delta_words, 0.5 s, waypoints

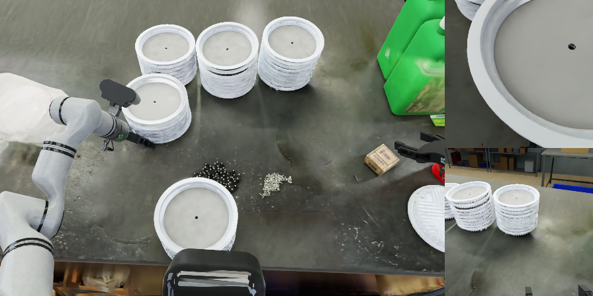R 429 605 407, -27 58 77, 93 -3 35, 62. L -223 809 540, 21 90 39, 89 -1 -46, 62. Camera 836, 1 84 54, 100 -1 0

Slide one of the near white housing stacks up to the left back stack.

L right 3 up 3 away 3 tipaway 1
